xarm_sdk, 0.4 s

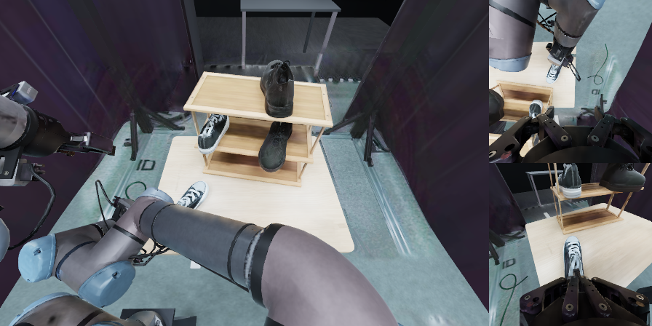R 325 287 128, 56 -32 -77, -50 -87 0, 0. L 376 360 409, 47 1 -88, 1 100 1, 87. Camera 81 10 746, 61 -1 -79, -1 -100 1
right.set_servo_cartesian([325.3, 286.5, 127.7, -180.0, -39.8, -29.9])
right.set_gripper_position(0)
left.set_servo_cartesian([376.3, 360.1, 409.2, 179.0, 28.1, 179.2])
left.set_gripper_position(841)

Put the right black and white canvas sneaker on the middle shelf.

right.set_servo_cartesian([340.4, 276.2, 84.9, -179.9, -39.8, -30.2])
left.set_servo_cartesian([376.3, 360.2, 409.3, 179.0, 28.2, 179.2])
left.set_gripper_position(845)
